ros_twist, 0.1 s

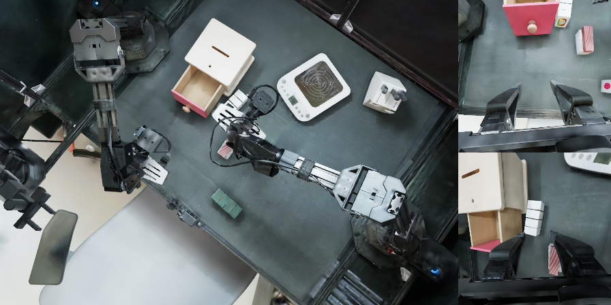R -11 74 82, 40 36 -84, 8 -93 -37, 48. L -222 185 81, 59 8 -80, 10 -99 -2, 56. Camera -243 -85 1218, 12 9 -99, 61 -79 0

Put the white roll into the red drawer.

right_twist: {linear: {x: 0.051, y: 0.058, z: -0.073}, angular: {x: -0.14, y: -0.02, z: -0.10}}
right_gripper: {position: 0.056}
left_twist: {linear: {x: 0.000, y: 0.000, z: 0.000}, angular: {x: 0.00, y: 0.00, z: 0.00}}
left_gripper: {position: 0.056}
